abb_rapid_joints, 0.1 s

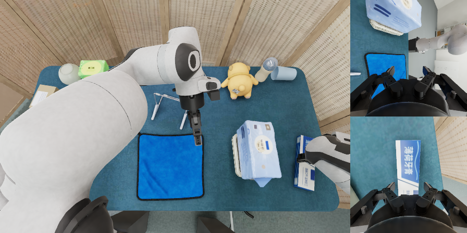R joints -26 18 -9 -138 7 156 -76, 406 -538 42, 1 0 -100, -17 -99 0, 85. L joints -21 22 0 -100 -29 84 20, 414 -45 236, -69 -25 -68, -68 -7 73, 85. Camera 246 8 849, 35 4 -94, 12 -99 0
T_ROB_R: MoveAbsJ [-25.8,18.3,-8.6,-137.9,7.2,156.2,-76.2], vmax, fine, tool0;
T_ROB_R: g_MoveTo 84.9;
T_ROB_L: MoveAbsJ [-20.6,22.4,-0.5,-100.1,-28.8,83.8,20.5], vmax, fine, tool0;
T_ROB_L: g_MoveTo 84.7;

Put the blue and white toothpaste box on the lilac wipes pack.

T_ROB_R: MoveAbsJ [-25.4,20.3,-8.2,-136.4,7.3,156.4,-75.3], vmax, fine, tool0;
T_ROB_R: g_MoveTo 85.0;
T_ROB_L: g_MoveTo 84.8;
